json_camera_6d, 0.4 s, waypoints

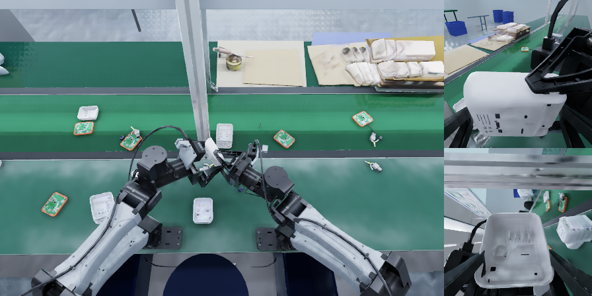R -9 31 684, -82 -50 28, 2 46 89, 65. L -30 23 696, 85 -33 42, 51 75 -43, 91. Camera 866, 1 -47 -88
{"right": {"position": [-0.009, 0.031, 0.684], "rotation": [0.573, -0.731, 0.370, 0.018, 0.463, 0.886], "gripper": 0.065}, "left": {"position": [-0.030, 0.023, 0.696], "rotation": [0.173, -0.571, -0.802, 0.505, 0.751, -0.425], "gripper": 0.091}}

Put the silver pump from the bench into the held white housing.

{"right": {"position": [-0.006, 0.033, 0.688], "rotation": [0.573, -0.738, 0.356, 0.044, 0.462, 0.886], "gripper": 0.059}, "left": {"position": [-0.066, 0.038, 0.690], "rotation": [0.304, -0.555, -0.774, 0.485, 0.790, -0.375], "gripper": 0.078}}
